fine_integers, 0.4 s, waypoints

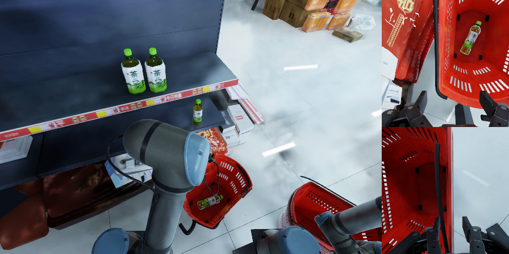R 19 -695 435, 13 -10 -99, -77 62 -16, 42. L 387 23 490, -2 11 -99, -73 -68 -6, 88. Camera -63 72 1517, 63 -3 -78, -2 -100 3
1929,-69505,43500,-13258,27611,-2191,4236,38705,2348,48963,-27949,12095,950,8759

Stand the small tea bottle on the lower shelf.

1928,-69501,43496,-13266,27613,-2164,4195,38240,-6744,34839,-25985,14547,1885,8760
